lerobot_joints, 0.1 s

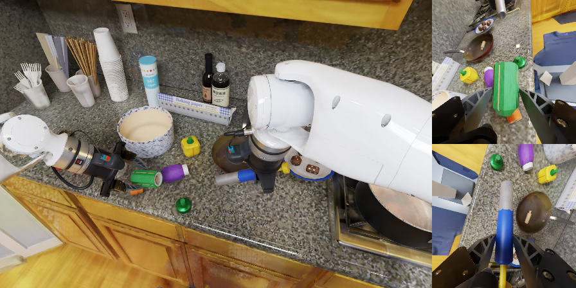R joints 45 -68 -28 -91 44 38 65, 472 -36 177, 29 5 -96, 93 23 29, 27. L joints -63 -13 71 -94 -45 -9 -59, 451 280 93, 30 -60 -74, -94 -4 -35, 49. Camera 87 -15 668, 68 15 -72, 21 -98 0
{"right_j1.pos": 44.5, "right_j2.pos": -67.8, "right_j3.pos": -28.0, "right_j4.pos": -91.3, "right_j5.pos": 44.4, "right_j6.pos": 38.4, "right_j7.pos": 64.7, "right_grip.pos": 35, "left_j1.pos": -62.9, "left_j2.pos": -13.1, "left_j3.pos": 71.0, "left_j4.pos": -93.5, "left_j5.pos": -45.0, "left_j6.pos": -8.9, "left_j7.pos": -58.5, "left_grip.pos": 63}

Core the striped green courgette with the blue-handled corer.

{"right_j1.pos": 44.5, "right_j2.pos": -67.8, "right_j3.pos": -28.0, "right_j4.pos": -91.3, "right_j5.pos": 44.4, "right_j6.pos": 38.4, "right_j7.pos": 64.7, "right_grip.pos": 0, "left_j1.pos": -63.3, "left_j2.pos": -11.7, "left_j3.pos": 71.0, "left_j4.pos": -98.7, "left_j5.pos": -46.5, "left_j6.pos": -5.1, "left_j7.pos": -56.0, "left_grip.pos": 10}
